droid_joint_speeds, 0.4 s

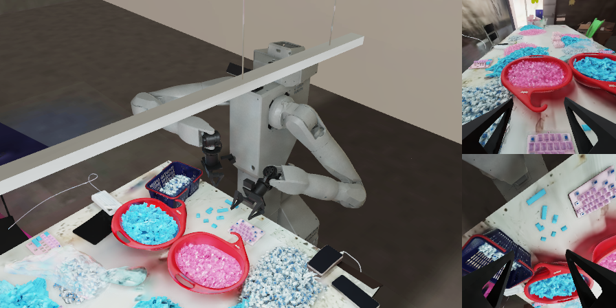R joints -89 -35 91 126 2 -31 90, 362 13 187, -1 0 -100, 50 87 -1, 89. L joints -20 39 -1 -147 54 41 -45, 442 254 188, 93 1 -36, 0 -100 -3, 89. Torso joints -431. Base. Head 0 55. Camera 1411 1082 1344, -61 -56 -56, -67 74 0

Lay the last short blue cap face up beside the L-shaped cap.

[-0.14, 0.01, 0.08, 0.05, -0.09, -0.08, -0.08, 0.00, 0.00, 0.00, 0.00, 0.00, 0.00, 0.00, 0.00, 0.01, 0.000, 0.000, 0.000, 0.000, 0.00, 0.00]
